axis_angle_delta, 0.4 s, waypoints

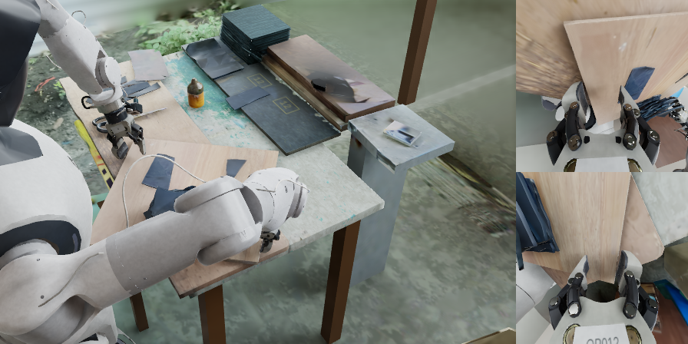R 470 -43 22, -3 41 -91, 78 -56 -28, 51. L 345 400 25, 16 -29 -94, 76 -58 31, 58. Camera 25 -836 1035, 38 65 -66, 86 -50 0

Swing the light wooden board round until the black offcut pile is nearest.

right position: -2.4 0.3 0.0; rotation: -0.14 0.39 -0.91 3.6; gripper: 5.0
left position: 1.6 0.1 0.2; rotation: 0.18 -0.44 -0.88 4.5; gripper: 5.6
